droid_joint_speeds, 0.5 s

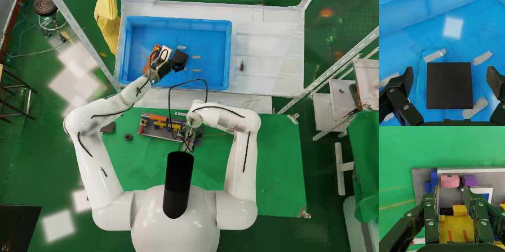R joints 118 -80 -95 80 -90 -80 -8, 361 -58 93, -2 4 -100, 21 98 4, 34. L joints -139 71 136 -74 -1 -10 -29, 736 3 358, 78 -46 -42, -53 -84 -5, 94. Camera 40 -42 1347, 30 -1 -95, -1 -100 1

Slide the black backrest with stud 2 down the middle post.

[0.00, 0.00, 0.00, 0.00, 0.00, 0.00, 0.00, 0.64, 0.07, 0.22, 0.12, 0.02, -0.04, -0.29, 0.00, 0.00]
